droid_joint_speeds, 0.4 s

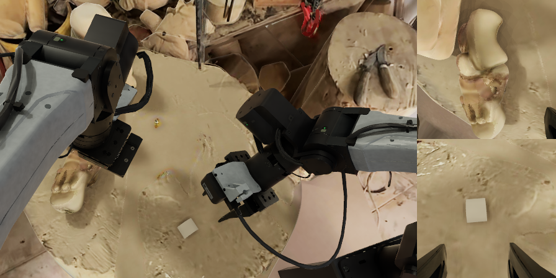R joints 41 94 50 -23 -38 -56, 187 -13 60, -17 66 -73, 97 25 0, 50. L joints -29 104 85 -68 -14 9, 323 177 111, 16 18 -97, -59 -77 -24, 98. Camera 86 119 615, 36 -25 -90, -29 -95 14

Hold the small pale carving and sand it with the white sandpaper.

[0.02, 0.05, 0.02, 0.02, -0.01, -0.03, 0.49, -0.02, 0.03, 0.02, 0.00, -0.01, 0.00, 0.00]
